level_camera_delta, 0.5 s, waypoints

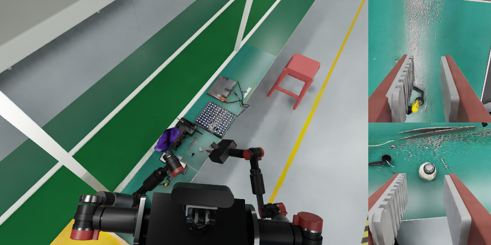R 165 1189 551, -52 73 44, 64 0 77, 24. L -28 1171 428, 10 98 18, 87 0 -50, 18. Camera 1276, 1 85 53, 100 -1 0

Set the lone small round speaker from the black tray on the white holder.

done
